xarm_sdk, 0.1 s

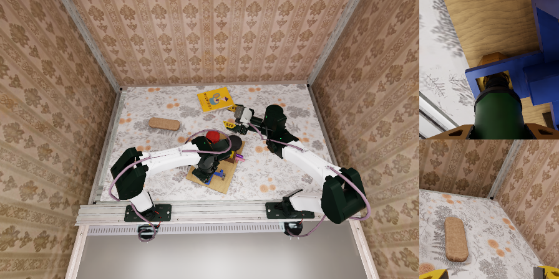R 308 -45 293, 44 89 -9, 83 -37 42, 47. L 137 48 100, 0 0 -100, 79 -61 0, 26. Camera -169 16 958, 49 2 -87, -1 -100 -3
right.set_servo_cartesian([308.1, -45.3, 292.9, 101.7, -64.6, 142.9])
right.set_gripper_position(427)
left.set_servo_cartesian([137.0, 47.9, 100.3, -179.7, 0.0, 52.2])
left.set_gripper_position(234)

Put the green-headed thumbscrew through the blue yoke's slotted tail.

right.set_servo_cartesian([308.1, -45.2, 293.0, 102.0, -64.7, 142.7])
right.set_gripper_position(435)
left.set_servo_cartesian([136.7, 47.9, 98.1, -179.6, 0.0, 52.2])
left.set_gripper_position(0)
